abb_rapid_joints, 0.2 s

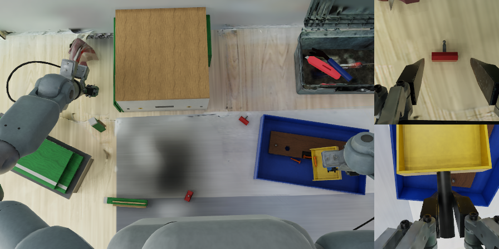R joints -63 9 -20 110 -20 -37 -49, 210 -473 160, 1 -27 -96, 100 0 1, 16. L joints 22 -42 49 -60 -74 33 -1, 509 364 50, 29 -8 -95, -25 -97 0, 54. Camera 133 31 1330, 18 -1 -98, -3 -100 0
T_ROB_R: MoveAbsJ [-62.5,8.7,-19.8,110.0,-20.1,-37.0,-48.7], vmax, fine, tool0;
T_ROB_R: g_MoveTo 15.9;
T_ROB_L: MoveAbsJ [21.9,-42.1,48.6,-60.0,-73.7,33.2,-0.8], vmax, fine, tool0;
T_ROB_L: g_MoveTo 53.9;

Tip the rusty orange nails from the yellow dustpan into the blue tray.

T_ROB_R: MoveAbsJ [-73.4,19.1,-6.5,114.2,-47.4,-41.6,-67.1], vmax, fine, tool0;
T_ROB_R: g_MoveTo 0.0;
T_ROB_L: g_MoveTo 54.9;
